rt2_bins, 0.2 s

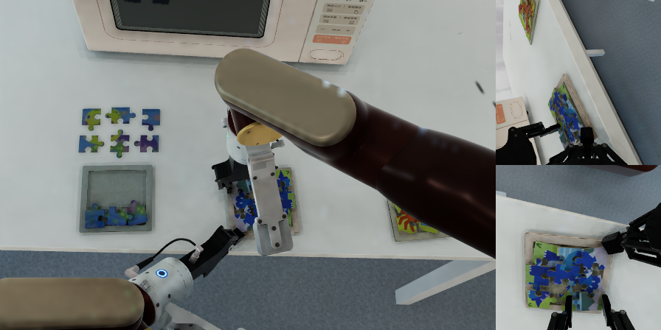R 473 -49 23, -2 -1 -100, -24 97 -1, 38. L 390 -42 15, 55 -60 -58, -44 38 -81, 0. Camera 168 12 892, 36 -8 -93, -1 -100 8

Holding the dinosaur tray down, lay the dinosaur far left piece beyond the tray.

0 133 129 139 131 122 121 142 128 128 128 129 128 128 255
